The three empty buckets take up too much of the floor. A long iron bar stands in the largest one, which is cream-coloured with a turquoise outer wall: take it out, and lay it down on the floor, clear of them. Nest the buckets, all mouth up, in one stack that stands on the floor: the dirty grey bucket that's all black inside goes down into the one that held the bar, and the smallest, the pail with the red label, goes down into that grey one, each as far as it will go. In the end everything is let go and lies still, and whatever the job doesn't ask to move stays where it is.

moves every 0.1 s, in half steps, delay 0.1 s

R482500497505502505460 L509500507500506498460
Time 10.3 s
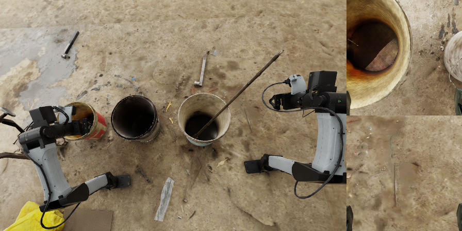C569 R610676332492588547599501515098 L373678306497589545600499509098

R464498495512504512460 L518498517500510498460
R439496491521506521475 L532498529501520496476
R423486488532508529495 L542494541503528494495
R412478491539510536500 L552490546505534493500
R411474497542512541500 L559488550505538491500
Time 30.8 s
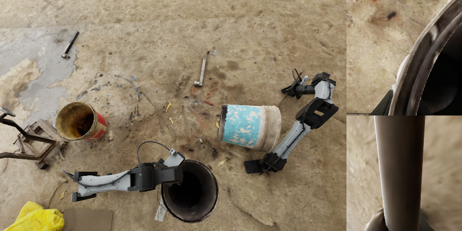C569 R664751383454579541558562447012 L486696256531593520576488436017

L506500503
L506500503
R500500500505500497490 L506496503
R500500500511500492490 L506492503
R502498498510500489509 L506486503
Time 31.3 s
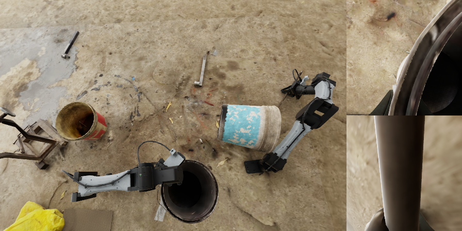C569 R664751383453578541558563448012 L486696256531593520575488435017

R502498498504498488500 L506480503
R500498498500494490514 L506472503
R501496496499496492500 L506464503
R504498499497500491500 L506458503
R513500506496506489494 L506450503505496495490
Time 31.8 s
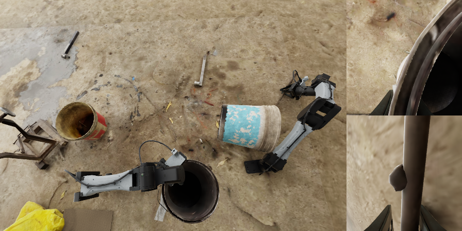C569 R662750382452575545559566453025 L487696256530593520575490435017

R519498511498508488500 L507446505507494493490
R520496515500508488504 L509440507507492491490
R522490517502508488514 L513438510510488489490
R523490520502508488512 L518438513512484486490
R535480507502510488500 L522438517515482482490
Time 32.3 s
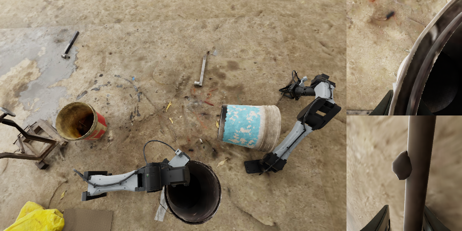C569 R660750381450576542559565452031 L490694256525595519575493434017

R545466499500510486500 L525438522517480480490
R546446479497510481500 L528440527518478476490
R542428466493508477500 L532440529520476475490
R543428472498510475500 L532442531520478473490
R520442463492508472510 L535442536520478473490
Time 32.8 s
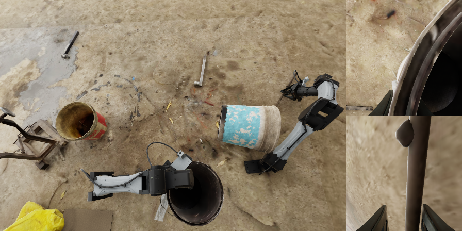C569 R660746376450578538560563450034 L491693254522595521577496436017

R497464455484506471510 L539444538523476471490
R493482456480506471506 L540444541523476469490
R488484462481506467509 L542444543525474469490
R486482461479506462509 L544444545525474467490
R493484469483508465500 L544444545525474467490
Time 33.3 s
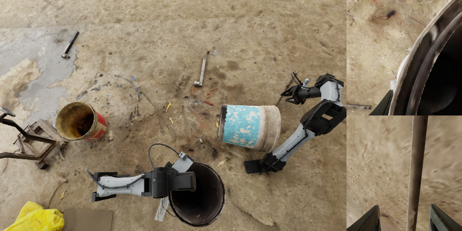C569 R653738363456586526568550446049 L493693253521595522578498438017

R500480476485510463500 L541444547525476467490
R505484479487512466500 L541444549527476468490
R505488479486514470500 L541444549527476468490
R508490485488514472500 L539444548527476468490
R517492495494514475500 L537444550525476467490
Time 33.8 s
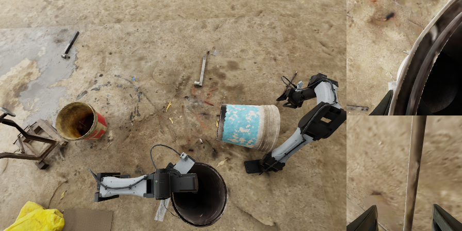C569 R645735353465593513575536444052 L494693253521595524579498439017

R518492499496514475500 L537444550525476467490
R520492501497514477500 L537444550525478467490
R519492505499514478500 L537444552525478467490
R519492507499514478500 L535444550525478469490
R519492507499514478500 L530444543525482471490
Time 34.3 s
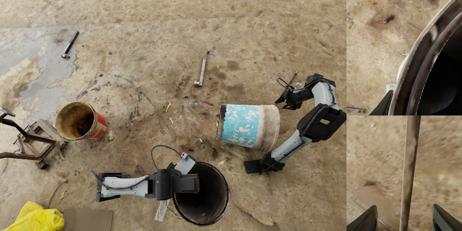C569 R642734349470595507577529444052 L496693254521594526581498442017

R521492507499516478500 L521446534520488475490
R521492507501516480500 L512454524515492480490
R524492512503516480500 L504464517510496485490
R528494518505516483500 L497470510507498491490
R529494521507514483500 L495474507505500493490
